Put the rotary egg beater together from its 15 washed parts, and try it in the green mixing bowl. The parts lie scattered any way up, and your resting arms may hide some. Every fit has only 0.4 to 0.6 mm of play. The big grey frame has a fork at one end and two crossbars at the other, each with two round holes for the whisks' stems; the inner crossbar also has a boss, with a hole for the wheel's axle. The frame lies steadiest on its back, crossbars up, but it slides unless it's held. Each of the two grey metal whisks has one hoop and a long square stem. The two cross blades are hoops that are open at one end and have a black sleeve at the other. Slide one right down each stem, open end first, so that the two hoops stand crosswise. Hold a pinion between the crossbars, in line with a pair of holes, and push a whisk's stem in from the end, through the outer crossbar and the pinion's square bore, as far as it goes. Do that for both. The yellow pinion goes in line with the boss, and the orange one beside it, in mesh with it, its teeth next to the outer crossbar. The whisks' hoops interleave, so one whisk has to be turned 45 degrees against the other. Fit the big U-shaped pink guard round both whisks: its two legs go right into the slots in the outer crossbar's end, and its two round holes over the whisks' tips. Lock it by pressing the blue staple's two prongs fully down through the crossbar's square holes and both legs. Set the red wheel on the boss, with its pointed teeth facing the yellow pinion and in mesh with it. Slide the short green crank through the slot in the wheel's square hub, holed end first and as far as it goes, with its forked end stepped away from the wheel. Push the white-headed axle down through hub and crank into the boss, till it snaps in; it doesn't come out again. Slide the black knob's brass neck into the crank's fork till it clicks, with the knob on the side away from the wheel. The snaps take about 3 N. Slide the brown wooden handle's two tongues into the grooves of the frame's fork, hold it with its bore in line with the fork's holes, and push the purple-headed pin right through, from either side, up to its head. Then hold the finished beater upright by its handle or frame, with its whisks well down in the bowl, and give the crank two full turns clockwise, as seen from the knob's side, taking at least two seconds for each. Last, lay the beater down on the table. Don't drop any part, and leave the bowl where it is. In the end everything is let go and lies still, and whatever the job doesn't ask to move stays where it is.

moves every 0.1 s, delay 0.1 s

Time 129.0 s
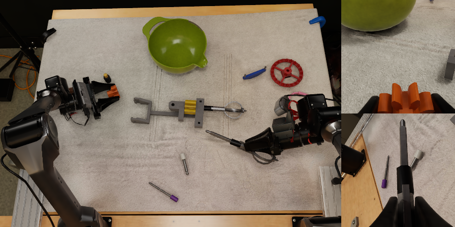C569 R533712308409542496531573561014 L440739362591525534535500406040

L500500500500500500512
hold
L493497498
L487496496
L477492492501500502500
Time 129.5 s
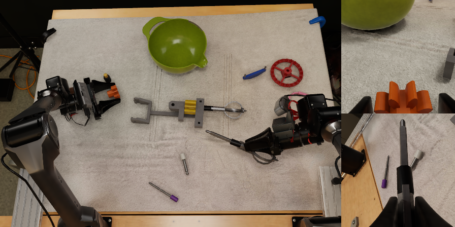C569 R533712308409542496531573561014 L441739361591526533534499406053

L469489490501499503500
L472486491498499508500
L480485492496500513500
L489484496494500519500
L495480501495500522500
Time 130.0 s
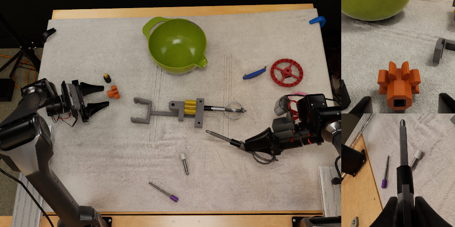C569 R533712308409542496531573561014 L432737358589534531534497406053

L498479503494499523500
L500480503494499524500
L500481502494500524500
L499481502494500524500
L498480502494499523500
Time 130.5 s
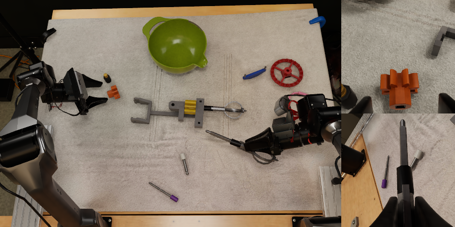C569 R533712308409542496531573561014 L432730358574562525534498406053

L498479502494499523500
L498481502496499519500
L497484502497499515500
L497488501499499509500
L496491501501499505500
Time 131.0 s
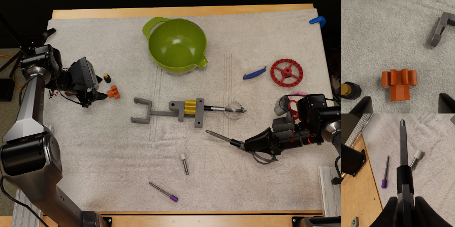C569 R533712308409542496531573561014 L432726358556581518534498406053

L497492501502499502500
L497492501
L497492501
L497492501
L497494501
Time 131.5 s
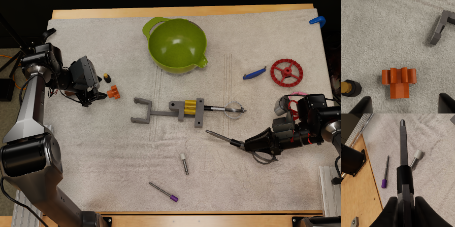C569 R533712308409542496531573561014 L432725358554582518534498406053

L498497501
L498499501
hold
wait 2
L505508504501500500477
L510515506501500500477
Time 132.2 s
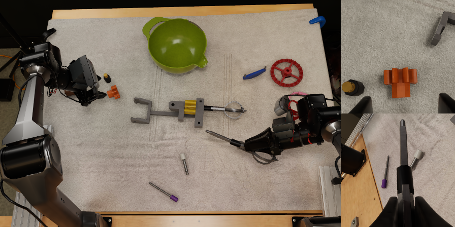C569 R533712308409542496531573561014 L432724358554582519534500406047

L512519507501500500487
L511518504
L511519502
L510519501
L510519501
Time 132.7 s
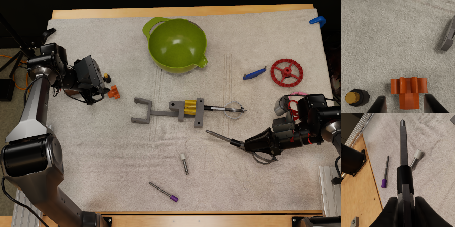C569 R533712308409542496531573561014 L435727361553582522535503406030

L509518500
L508517500
L508516500
L509516500
L508515499
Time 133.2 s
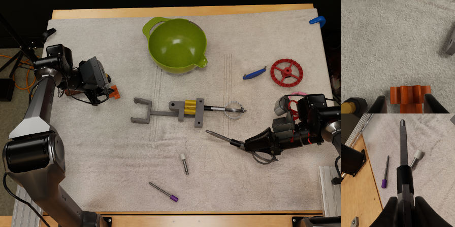C569 R533712308409542496531573561014 L437730362553582522535503406030

L507513498
L505511497
L504510497
L504510497
L504509497
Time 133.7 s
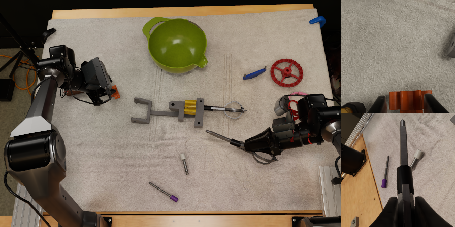C569 R533712308409542496531573561014 L438732362553582522535503406030

L503508497
L502504498
hold
hold
hold
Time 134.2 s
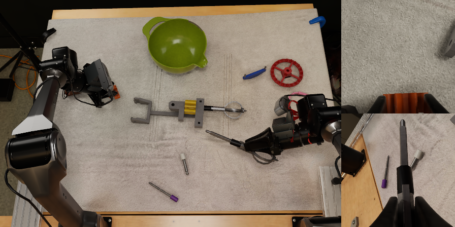C569 R533712308409542496531573561014 L439734362553582520534501406030

L500500501500500500471
L500500501500500500471
L500500500500500500483
L500500500500500500483
L500500500500500500483
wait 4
R501503502504499500490 L500494500
R501506505507498499490 L500488500
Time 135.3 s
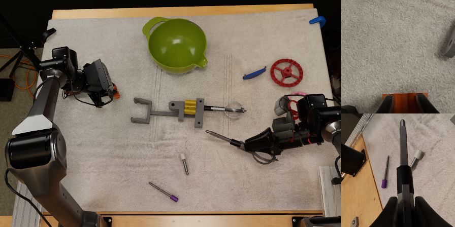C569 R533712308409542496531573561014 L439734362553582520534501406018

R503512509514497498490 L500474500
R504517512519496497490 L500460500
R505521514523496495490 L510452499503502501490
R506524515524496494490 L519451498505504502490
R505518510516497495490 L517465498504504502490
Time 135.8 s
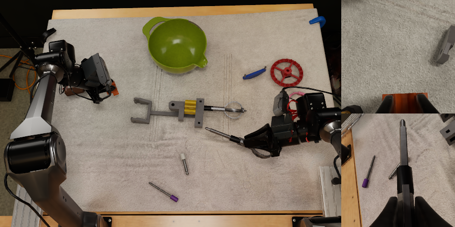C569 R533716312410544501529557577014 L440725361553582519533501406018

R505516508514497495490 L523476495505505503490
R505515508514498495490 L530482492507506503490
R506516509515498495490 L536484490508507504490
R506516510515498495490 L539486489509508503490
R506516510516497495490 L539489487509508503490
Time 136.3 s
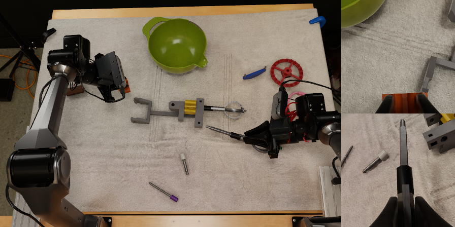C569 R535721316412548507527537589014 L452718358551583520524508403018

R506516510516497494490 L538490486510508503490
R507516510516497494490 L539492484510508503490
R507515510516498494490 L539493483511508502490
R507515510516498494490 L537493483511508501490
R507514510516498494490 L536495481511508501490
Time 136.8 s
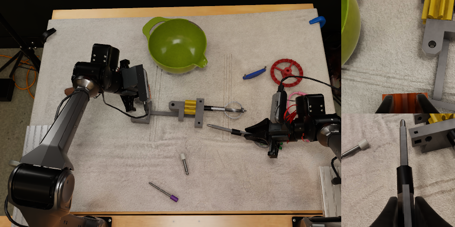C569 R536725321415550514524515596014 L468718351551583522511519403018

R507514511516498494490 L535496479511507500490
R507513511515498494490 L534498478511507500490
R507513511515498493490 L533499477511507499490
R507513510516498493490 L532501476511507498490
R507512510516498493490 L531501475511507497490
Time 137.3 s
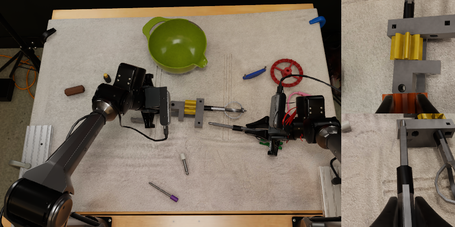C569 R538729325417552521520492598014 L483720341553581526499531405018

R508512511516498493490 L529505474511507497490
R508511511516499493490 L526507476511506497490
R508510510515499493490 L522507480510505497490
R506508506510500495490 L514502489507503497490
R504507505508500495490 L509502495505502497490
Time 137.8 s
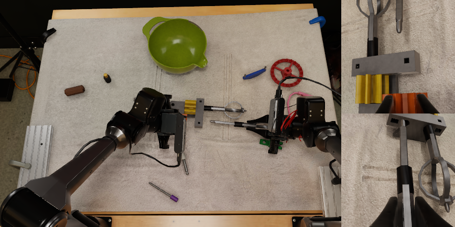C569 R540732329420552529515470594014 L493726330557577529491541409018

R502507505507500495490 L507506497504501498490
R502507505507500495490 L506508497503501498490
R501507504506500496490 L505509498
R500506502505500496490 L504509499
R500506501503501497490 L503506500
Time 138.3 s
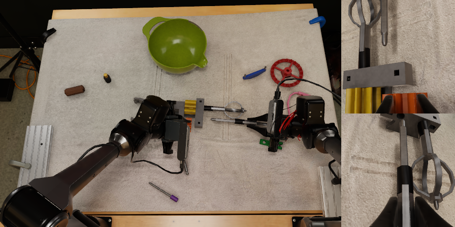C569 R540733332422552534512460591014 L496729328560574531490545411018

R499505500502501497490 L502506501
R497505500 L501506502
R496505500501501498490 L501507502
R496504500 L501507501
R498504500 L501504501
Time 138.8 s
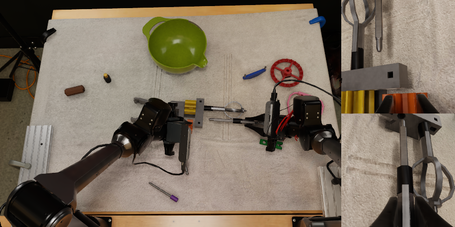C569 R539733333422552535510456589014 L496732328560574531490545411018

R500504499 L500502501
R501504499
R501504499
R501504499
R501504499
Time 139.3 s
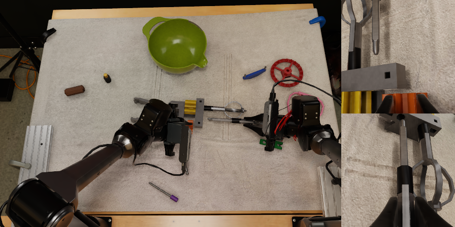C569 R538733333423552535510455589014 L496733328560574531490545411018

R501503499
R501502499
hold
hold
hold
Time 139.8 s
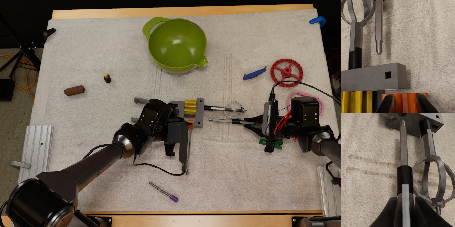C569 R538734332424554536511456589014 L496733328560574531490546412018

R498500500 L501499501501500500490
R496501501501500500490 L503499502
R496501501 L503499502
R498500500 L503499501
R499500500 L503498502
L504497502
L504497502
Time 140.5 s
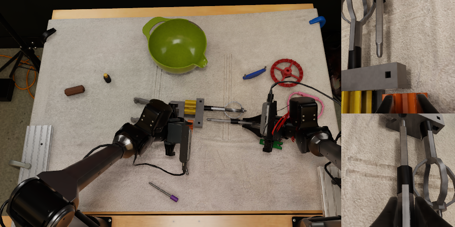C569 R537734333424553536511456589014 L497733328559574531490546412018

L504497503
L503497503
L502498503
L502499502
hold
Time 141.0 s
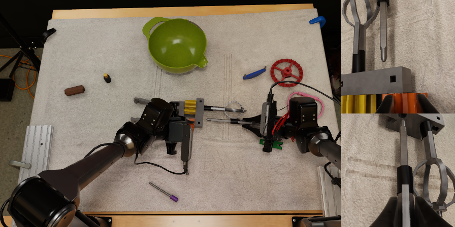C569 R537734333424553536511456589014 L498733329560573532490546412018

L500501501
L500500501
L500500502
L500500502
L500500502
L499500502
L499500504
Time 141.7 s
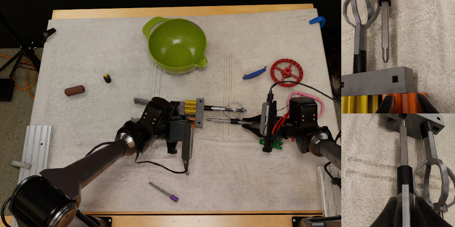C569 R537734333424553536511456589014 L498733330560573532490546412018

L499500505
L499499504
L499500502
hold
hold
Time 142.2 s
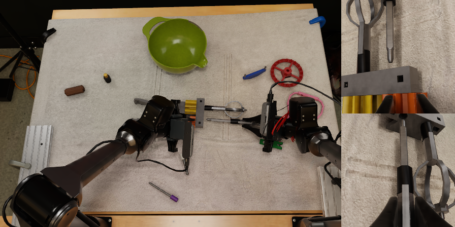C569 R537734333424553536511456589014 L498733331560573532491547412018

hold
R500500502500499500490 L499500502500500500490
R499500503500498500490 L500500505
R500499503 L500500507
R500498503 L501500507
R499497503 L500500507
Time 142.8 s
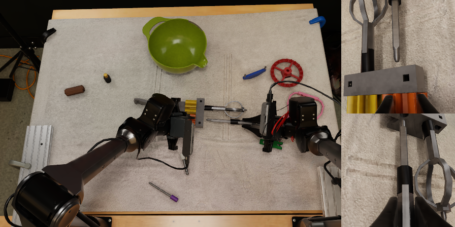C569 R537735333424554536511456589014 L499733333560573533491547412018

R499497502 L500500507
R499497502 L500500504
R500498502
hold
hold
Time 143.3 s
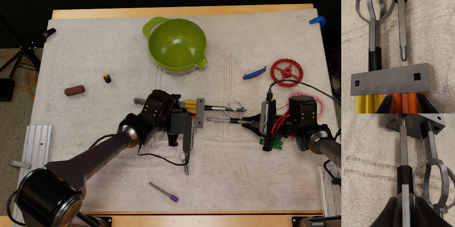C569 R537735333423554535510456589014 L499733335560573533491547412018

hold
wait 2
R498500501
R495500501
R495500501
R496499502
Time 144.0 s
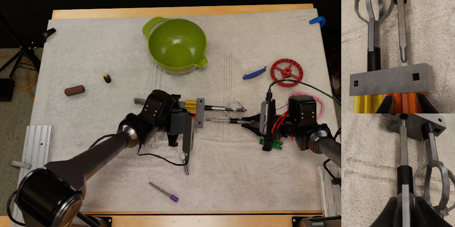C569 R536735333423553534509456589014 L499733335560573532490547412018

R497499502
R498499502
R498500502
R498500503
R498500503
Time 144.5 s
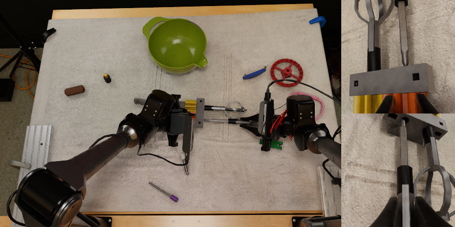C569 R535734333422553534509456589014 L499733335560573532490547412018

R499500502
R499500502
R499500503
R496500503
R493500503
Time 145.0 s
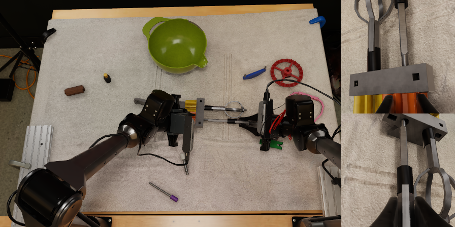C569 R535734333422553534509456589014 L499733335560573532490547412018

R493500502
R493500501
R493500502
R494501502
R493501502
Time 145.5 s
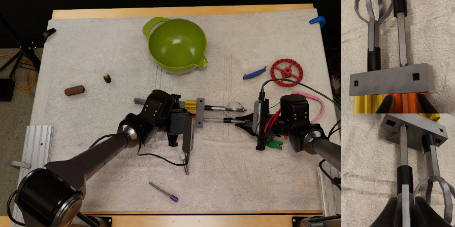C569 R532734334423553534509456589014 L499733335560573532490547412018

R492500502
R493499501
R493500501 L501500499
R492500501 L503499499500501499490
R492500501 L503499499
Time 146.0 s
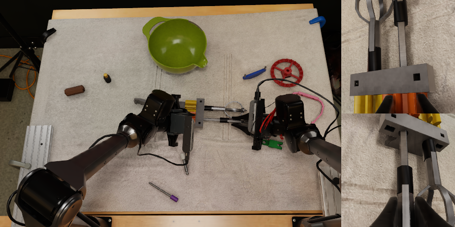C569 R529734334423553535509456589014 L499733335560573532490547412018

R492499501 L503499499
R492499501 L503499498
R491499501500500500490 L504498498501501499490
R491499501500499501490 L505498498500502499490
R490498500 L505498497
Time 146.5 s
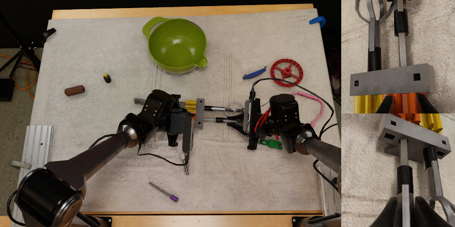C569 R526734334423554534509456589014 L499733335560573532490546412018

R490498500 L506497497500502498490
R489498500 L506497497
R487497500501498501490 L506497497
R488497500 L505498498
R489498500 L505498498
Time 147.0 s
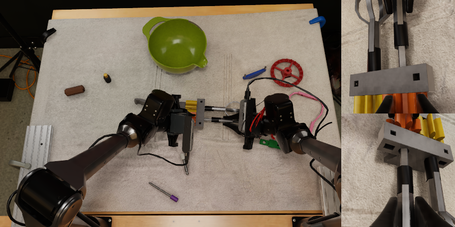C569 R523734334423554534509457590014 L499732334561573531490546412018

R489498500 L504498499
R490498500 L503498500
R490497501 L503498500
R489497501 L502498500
R489497501 L502499500
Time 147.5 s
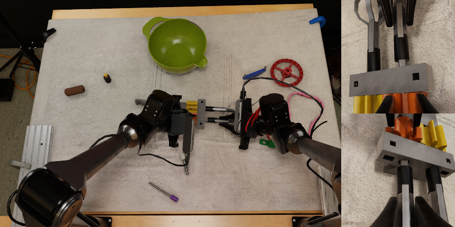C569 R520734334423554534509457590014 L500732334561573531490546412018

R489497501 L502499500
R488498501 L502499500
R489497501 L502499500
R491497500 L502499500
R492498500 L502499499
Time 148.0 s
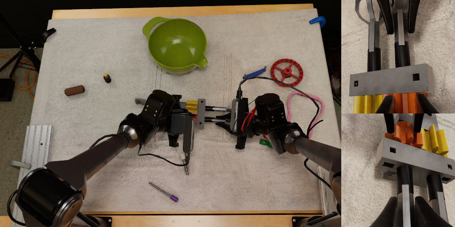C569 R518734335423554534510457590014 L499732334561573531490546412018

R492498500 L502499499
R492497499 L502499498
R492497499 L502499498
R492498499 L502499498
R492498499 L502499498
R500500500500500500490 L500500500500500500490
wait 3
R499500500500500500514 L500500500500500500514
R499500500500500500509 L499501500500500500507
R499499500500500500506
L494503502
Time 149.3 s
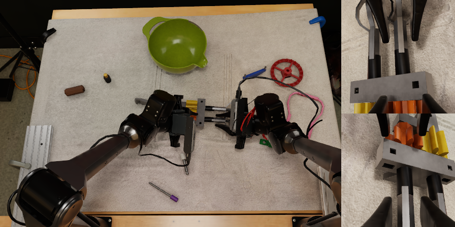C569 R518734335423554534510457590023 L501732334563572531489547412026

R506496498 L490501502499497502500
R511491497 L487499502499497503500
R520482494 L483493500499497503500
R528475491499501499500 L478487499499496503500
R532476500497504495500 L474485500498496504500
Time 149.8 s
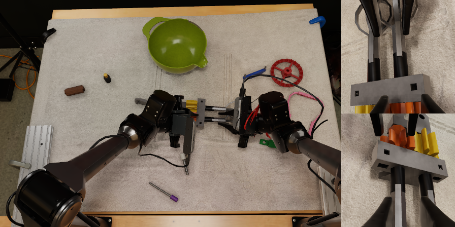C569 R521730335423553535511456589022 L501730333563571530488547412025

R534481509494507492500 L470487501496495505500
R534488520492509489500 L468495504493495507500
R535492528492512487500 L468501507491495509500
R529497523493510488500 L472504507492496508500
R530501522492511487500 L471508508490496509500
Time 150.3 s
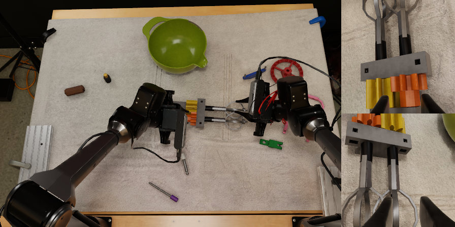C569 R533722342433563539516462591022 L494725334559576527488542410025

R534504522490511486500 L469514509487495510500
R530504518491509488500 L472515508488495509500
R534505516490510487500 L471516508487495509500
R538506515489510486500 L469516508486496509500
R533505512491508488500 L472514506488496508500
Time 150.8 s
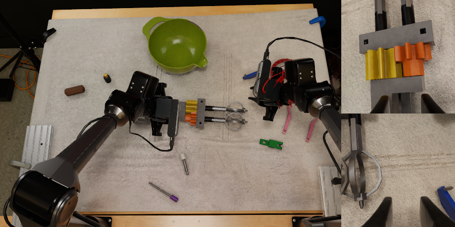C569 R544722351449577539523469592022 L487727338552583519487530406025

R537505511490508488500 L470514506487496507500
R540506510489509487500 L469514506486496507500
R535505507490507488500 L472513505487497507500
R539506504489507487500 L472512504487497506500
R542507503488507486500 L473512503487496506500
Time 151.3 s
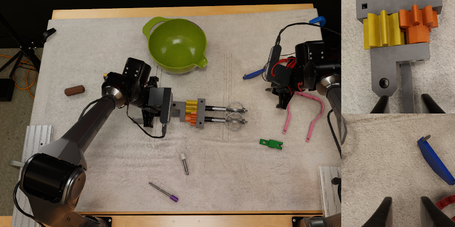C569 R557723356466588533530477593022 L480730342547588508487516402025

R538506501489506488500 L476510502489497505500
R540506499488507488500 L478509500490497505500
R542506497487506487500 L480508499492497504500
R538506496488505488500 L482507498493497503500
R536506493488504489500 L485506497494497503500
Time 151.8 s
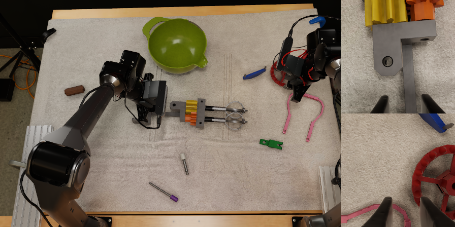C569 R572725358482596522536485592022 L475732344544590500488506401025

R531506492489504491500 L487505496495498503500
R529505492490503492500 L488505496496498503500
R525504492492502493500 L488505496497498503500
R521503493493501494500 L488505496497498503500
R515502493495501496500 L490505496497498503500
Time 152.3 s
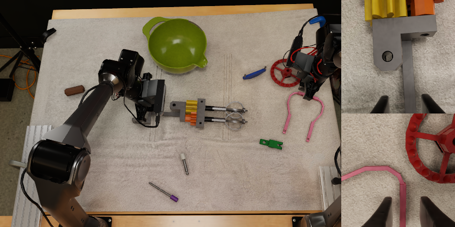C569 R582727357493599511539492592022 L474732344544590498488504401025

R513502494495501496500 L492504496498499502500
R512502494495500497500 L495504497
R513502494495500496500 L497503498
R513503493495501496500 L498502499
R514503493495501496500
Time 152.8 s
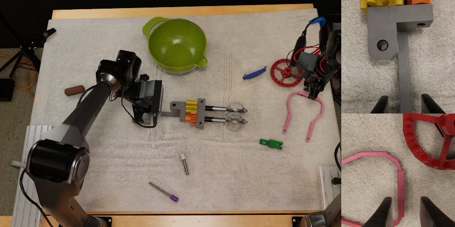C569 R586728357497600507540495591022 L472733343542591497490502401025

R511502493496500497500
R508501494496500498500
R506500495
R505500495
R504500495
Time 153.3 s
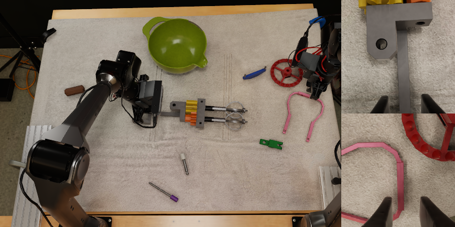C569 R588729356499600504541496591022 L472733343542591497489502401025

R504500495
R504500496
R503500497
R501500499
hold
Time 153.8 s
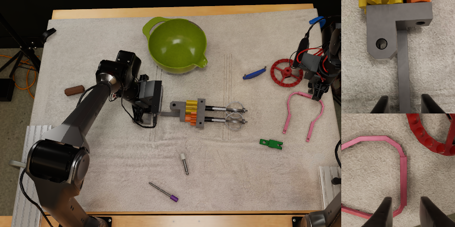C569 R589729355500600503541498591022 L472733343542591497489502401025

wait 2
R500511500 L504507499499500501507
R500520501 L507512499499500501507
R501526501 L508515499
R501521500 L508511500
R501518499 L508509501
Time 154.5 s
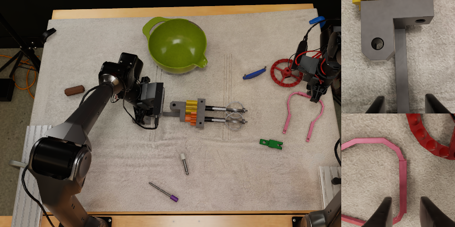C569 R589733355500600502541498591022 L473736343541591496489500401031

R500516500 L507507501
R500516500 L507508501
R500516499 L506507501
R500514499 L506507501
R501513498 L506506501
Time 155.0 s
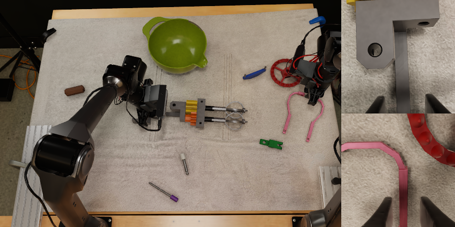C569 R589738356500600502541498591022 L474739343541591496489500401031

R501513499 L506506500
R500512499 L506505500
R500509498 L505503500
R500507498 L504502501
R500505498 L503501501
